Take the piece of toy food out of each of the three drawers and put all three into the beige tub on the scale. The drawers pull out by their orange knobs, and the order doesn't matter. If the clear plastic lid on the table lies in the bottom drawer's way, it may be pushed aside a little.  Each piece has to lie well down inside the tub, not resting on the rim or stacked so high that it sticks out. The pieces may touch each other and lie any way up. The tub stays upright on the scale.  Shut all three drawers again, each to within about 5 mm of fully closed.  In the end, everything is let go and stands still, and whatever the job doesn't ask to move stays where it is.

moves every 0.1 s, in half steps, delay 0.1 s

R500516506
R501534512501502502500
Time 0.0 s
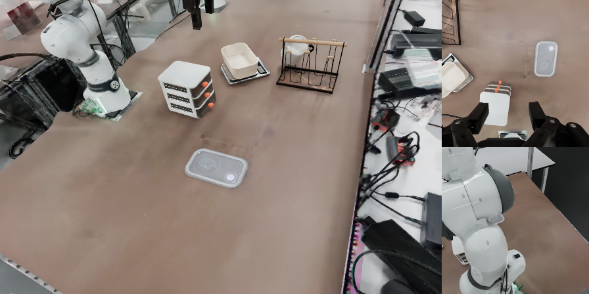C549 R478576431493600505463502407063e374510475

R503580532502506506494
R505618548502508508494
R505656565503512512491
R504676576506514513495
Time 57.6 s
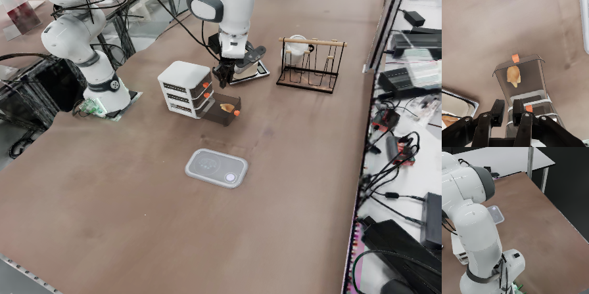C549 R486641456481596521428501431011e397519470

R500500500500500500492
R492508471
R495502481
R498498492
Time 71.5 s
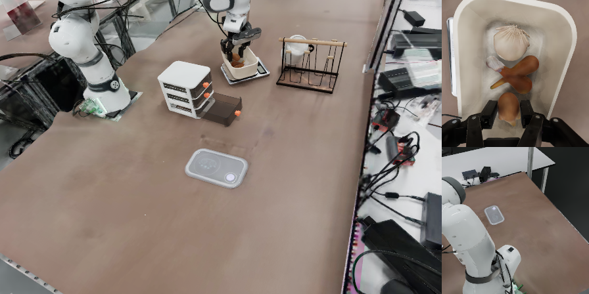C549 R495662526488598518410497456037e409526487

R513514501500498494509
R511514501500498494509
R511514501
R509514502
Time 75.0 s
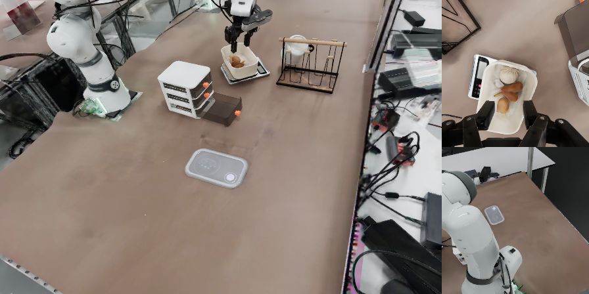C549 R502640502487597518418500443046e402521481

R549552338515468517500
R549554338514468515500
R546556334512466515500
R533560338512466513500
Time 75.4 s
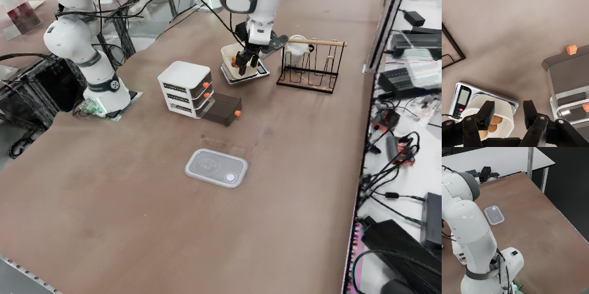C549 R507649476478595522427499431046e413531472

R522562343512468513500
R504562352512470513500
R491560359512472513500
R473552383509474512500
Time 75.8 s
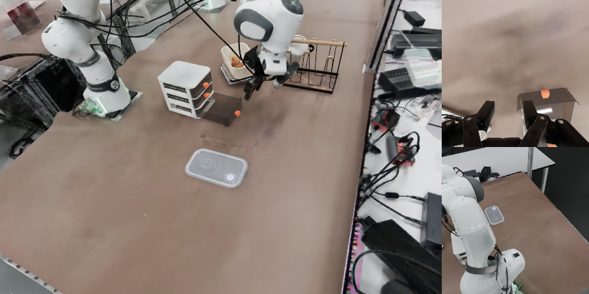C549 R508659452470593522439499421046e423544462

R457542402509476510500
R435526449506482509500
R418508487503490505500
R405496524501494504500
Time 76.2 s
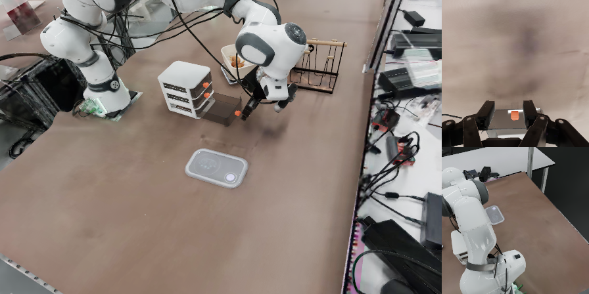C549 R502668439464590523448500415046e425550457

R394490543
R387482556
R382480563
R381480567
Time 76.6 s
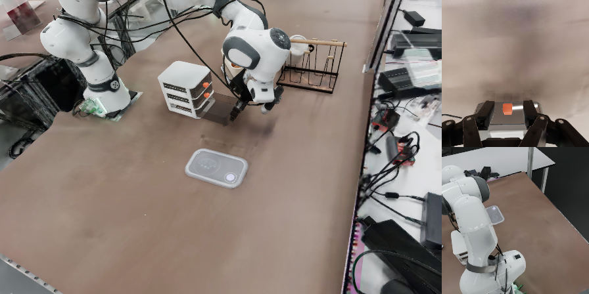C549 R490670443462590522450500414046e420542458

R382482569
R394482566
R407482560
R425480551
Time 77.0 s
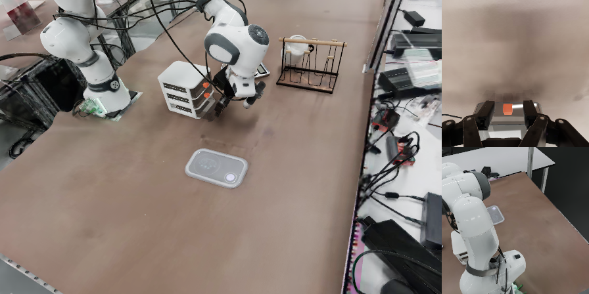C549 R476671451461590521452499412046e413533462

R438480548
R451482540501506498500
R459482538502506499500
R471484531502506499500
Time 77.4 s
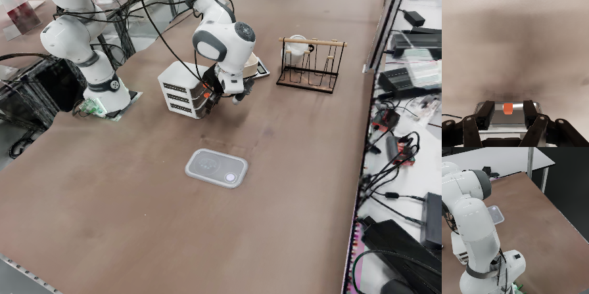C549 R468670456461590521452499412046e408528464

R482484524501506498500
R491484519499506498500
R494484516499506498500
R505480505499506498500
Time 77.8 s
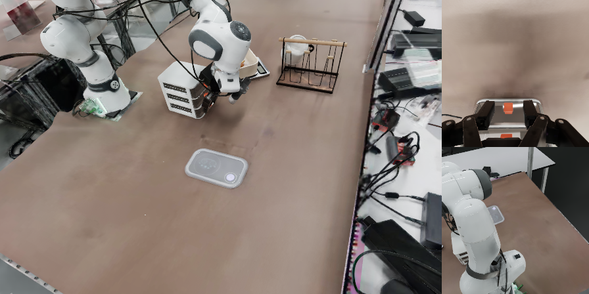C549 R466670457461590521452500412046e406526465

R517476495499506498500
R527450486499506496500
R536424480498506494500
R526390483497506495500
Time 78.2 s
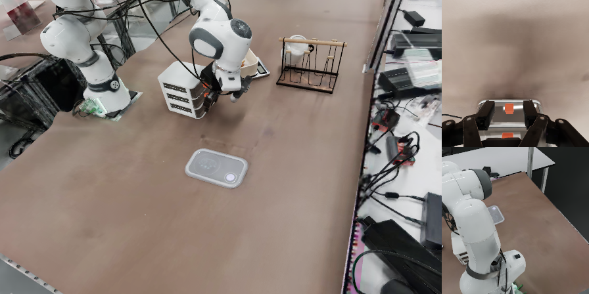C549 R468668456463591520452500412046e405525465

R512366491497506495500
R497370503497506497500
R485384512497506497500
R473414522499506498500
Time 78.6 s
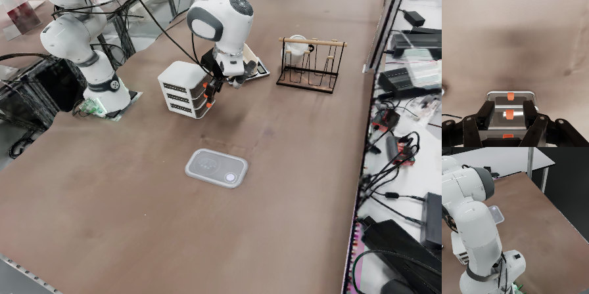C549 R472653454467593518452500412046e399521468

R461442531501506502500
R451468534501506504500
R448484531501506504500
R459488526501506504500
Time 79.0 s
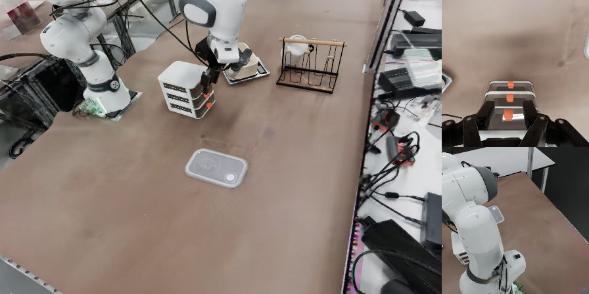C549 R469646455468593517453500412046e393517470

R472488520501508502500
R484486517502508499500
R490486515502508499500
R491488513500506500500
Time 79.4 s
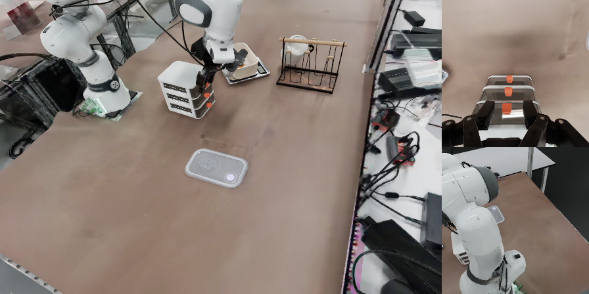C549 R466646456467593518452500412046e391516471

R493488512500506500500
R493488512500506500500
R493488512500506500500
R493488512500506500500
R493488512500506500500
R492488510500506500500
R494492508
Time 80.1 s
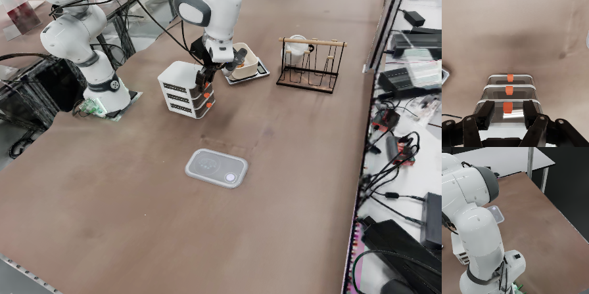C549 R466645457467593518451500413046e390516472

R495494503
R496498501
R496500501
R496500501
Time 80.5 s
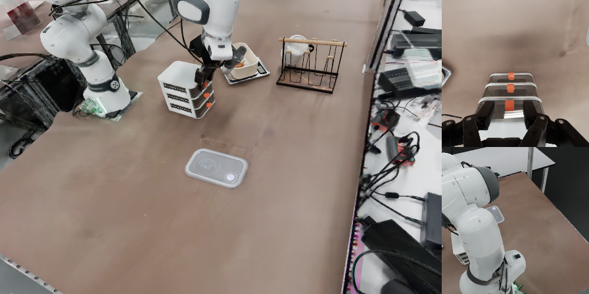C549 R465644458468593518451500413046e389515472

R496500501
R496500501
R496500501
R496500501
R496500501
R496500501
hold
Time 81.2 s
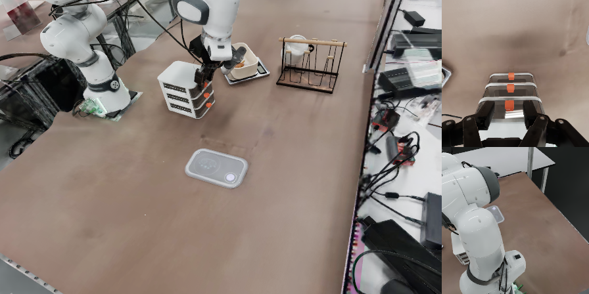C549 R465644458468593519450500413046e389515472

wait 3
R511496493
R521494486
R548482470499502496500
R575468455495502491500
R589456447493502489514
R591450444492500488514
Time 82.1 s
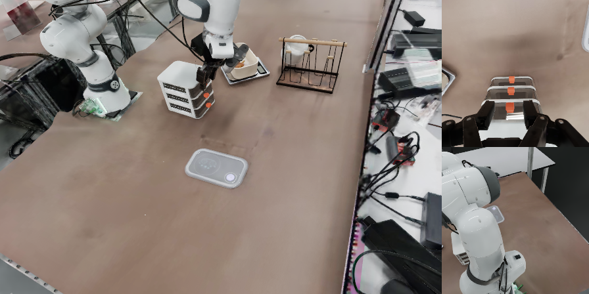C549 R470641455471594518449501414047e389515472

R574460451492498492516
R557474458493498496509
R539490467494498500500
R525502470494496502500
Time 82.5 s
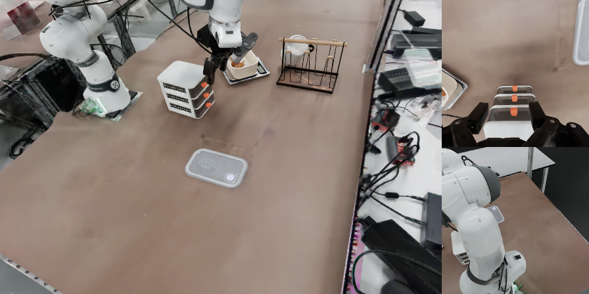C549 R478634452478596517448503415064e389515471

R520508474495496503500
R516508475495496503500
R516508475495496503500
R516506475495496503500
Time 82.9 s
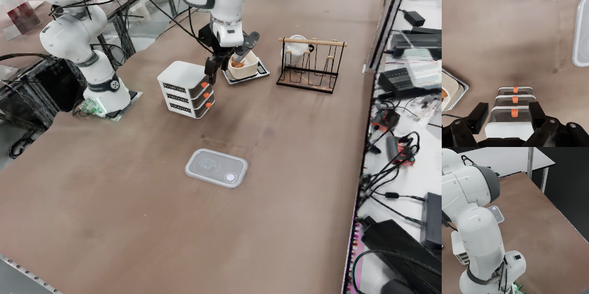C549 R479634451478596517448503415063e390516471

R516506475495496503500
R514506475495496503500
R514506475495496503500
R514506475495496503500
R514506475495496503500
R516506475495496503500
R515506477
R510506485
R508504490
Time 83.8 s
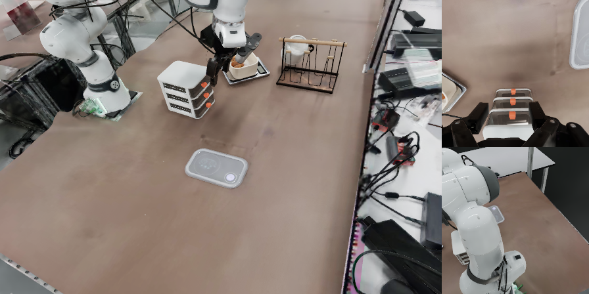C549 R480634449477596515449501414063e391516470

R504502493
R504502493
R504500493
R504502493
R504502493
R504502493
R504502493
R504502493
R503502495
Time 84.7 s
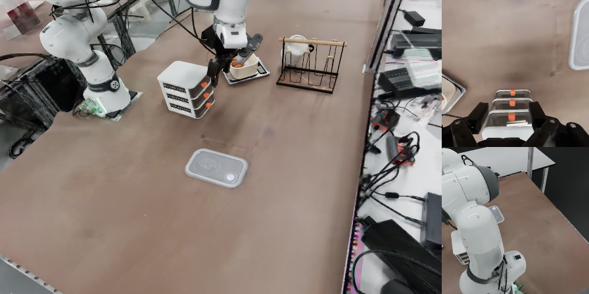C549 R481634448476596515449501414063e392517470

hold
hold
hold
hold
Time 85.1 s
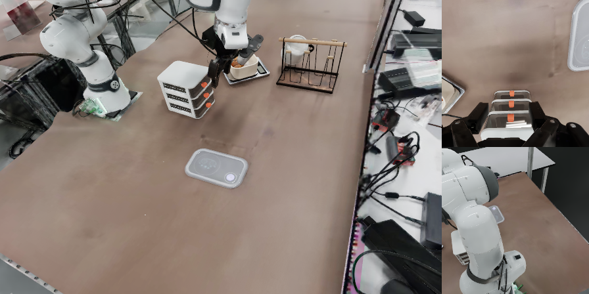C549 R481635448476596514449500414063e393517470

hold
hold
hold
hold
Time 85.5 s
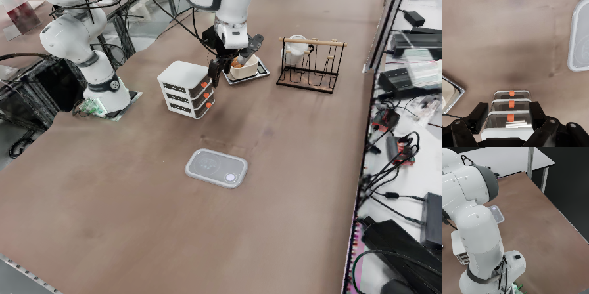C549 R481635448476596514449500414063e393517470

hold
hold
hold
hold
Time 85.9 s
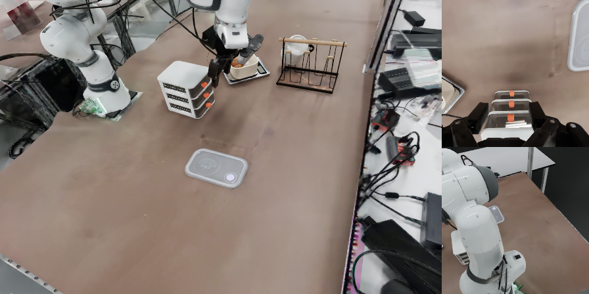C549 R481635448476596514449500414063e393517470

hold
hold
hold
hold
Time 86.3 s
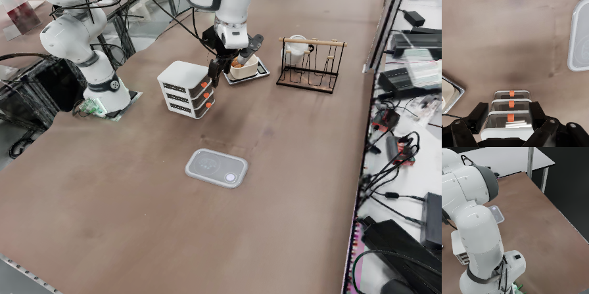C549 R481635448476596514449500414063e393517470

hold
hold
hold
hold
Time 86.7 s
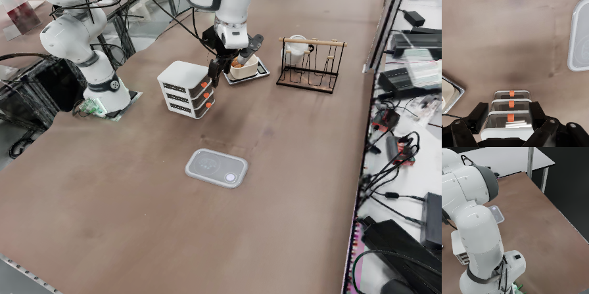C549 R481635448476596514449500414063e393517470

done
